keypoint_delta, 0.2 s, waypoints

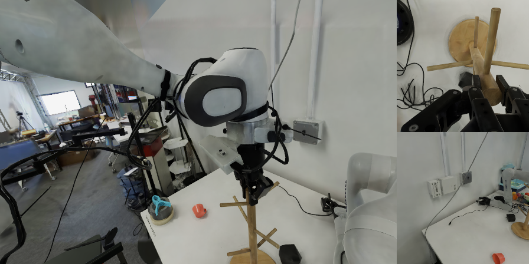R 88 312 333, 0 100 1, -34 0 94, 24. Camera 641, -5 32 94, 99 15 0

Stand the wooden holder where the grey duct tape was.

R500500501513500459487500537
